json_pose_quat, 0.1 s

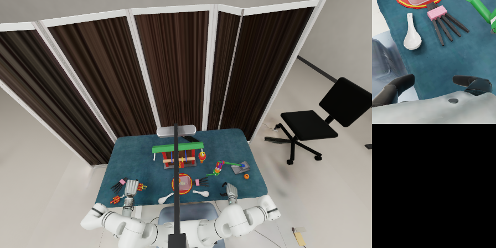R 272 -284 81, 29 60 -75, 88 -47 -4, 55, tips 0 94 122, -9 138 139, -14 82 80, -29 82 69, -48 84 66. L 330 380 152, 36 12 -92, 93 -16 34, 33, tips -4 95 113, 14 123 138, 14 82 76, 29 81 63, 47 85 58. Camera -106 -20 1255, 69 -2 -73, -7 -100 -4
{"right": {"position": [0.272, -0.284, 0.081], "rotation": [0.198, -0.807, -0.473, -0.293], "gripper": 0.055, "thumb": [0.000, 0.094, 0.122], "index": [-0.009, 0.138, 0.139], "middle": [-0.014, 0.082, 0.080], "ring": [-0.029, 0.082, 0.069], "little": [-0.048, 0.084, 0.066]}, "left": {"position": [0.330, 0.380, 0.152], "rotation": [0.075, 0.739, 0.644, 0.180], "gripper": 0.033, "thumb": [-0.004, 0.095, 0.113], "index": [0.014, 0.123, 0.138], "middle": [0.014, 0.082, 0.076], "ring": [0.029, 0.081, 0.063], "little": [0.047, 0.085, 0.058]}}

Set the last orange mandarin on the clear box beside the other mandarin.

{"right": {"position": [0.281, -0.321, 0.083], "rotation": [0.184, -0.824, -0.457, -0.279], "gripper": 0.061}, "left": {"position": [0.336, 0.368, 0.163], "rotation": [0.069, 0.762, 0.607, 0.214], "gripper": 0.000}}
